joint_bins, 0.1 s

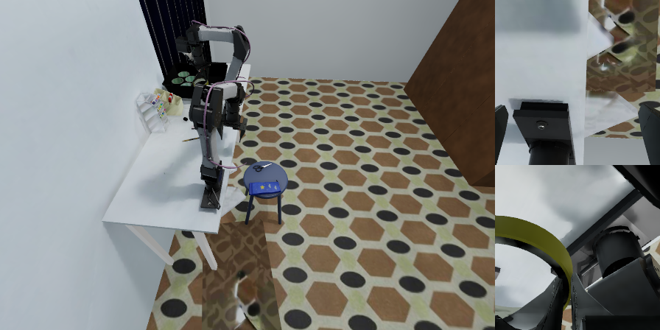R joints -7 67 66 -88 10 38, 137 -333 188, 1 -17 -99, -71 -69 11, 5. L joints -104 96 72 -69 -3 -12, -56 68 107, 7 4 -100, -100 4 -7, 87. Camera -197 831 846, 5 -63 -78, -100 -7 0

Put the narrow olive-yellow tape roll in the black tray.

118 129 128 131 128 124 0 123 133 129 133 129 129 255
